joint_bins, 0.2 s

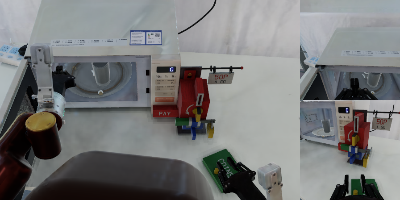R joints -28 44 -8 -115 32 -6 7, 420 -185 115, 85 50 -16, 50 -86 0, 25. L joints -21 36 23 -116 -55 34 51, 592 271 261, 96 16 -24, 16 -99 -3, 0. Camera -46 -22 939, 63 5 -78, 8 -100 0

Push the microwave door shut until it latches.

128 128 128 128 128 128 128 93 136 154 97 120 100 143 105 0
